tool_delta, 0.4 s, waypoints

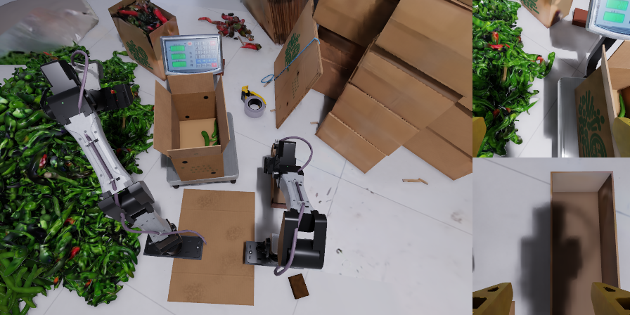R 180 897 431, 4 84 54, 100 0 -6, 55. L -371 602 513, 1 68 74, 98 -15 12, 94. Camera 1073, 2 89 46, 100 -2 0

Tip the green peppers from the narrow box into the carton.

R503500497500501500501 L500500500500500500500
